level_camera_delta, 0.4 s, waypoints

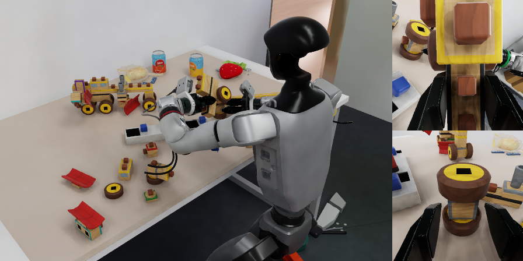R 100 711 1271, -96 15 24, 24 -1 97, 48. L 40 618 1136, 74 22 64, 62 -60 -51, 31. Camera 754, 0 54 84, 100 1 0

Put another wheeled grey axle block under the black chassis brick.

R489508503499501499499 L500500500500500500486
